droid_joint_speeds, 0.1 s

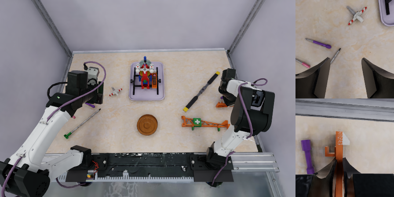R joints -15 102 59 -31 42 66, 307 -477 37, 2 -70 -72, -100 -6 3, 11. L joints -15 60 55 -40 -7 0, 283 254 188, 70 -6 -71, -16 -98 -7, 59. Camera -114 -18 855, 49 2 -87, 0 -100 -2

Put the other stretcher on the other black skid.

[0.10, -0.16, -0.07, -0.02, -0.10, 0.06, 1.00, -0.49, 0.06, 0.06, -0.06, -0.21, 0.35, 0.32]
